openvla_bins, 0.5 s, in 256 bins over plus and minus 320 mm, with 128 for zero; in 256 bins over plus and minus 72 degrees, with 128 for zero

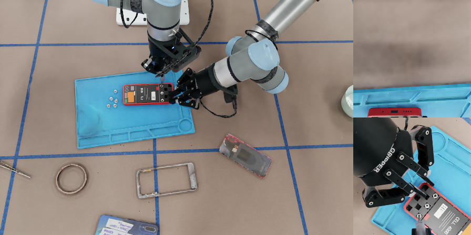R -41 -137 831, -6 41 91, -74 59 -31, 15. L -11 -61 879, -75 31 58, 7 91 -40, 22. Camera 805, 5 -41 -91

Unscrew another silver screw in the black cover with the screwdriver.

128 128 129 128 124 119 0 128 128 129 128 128 128 64
